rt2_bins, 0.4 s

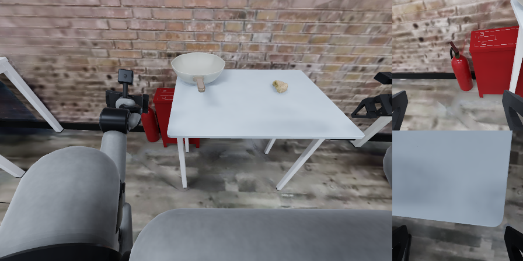R 510 -547 110, 47 5 -88, 11 -99 0, 89. L 581 310 124, 92 19 -35, 12 -97 -21, 89. Base. Camera 63 60 478, 70 0 -72, 1 -100 0

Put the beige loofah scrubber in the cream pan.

0 128 128 128 128 128 128 3 128 128 128 128 128 128 3 142 134 128
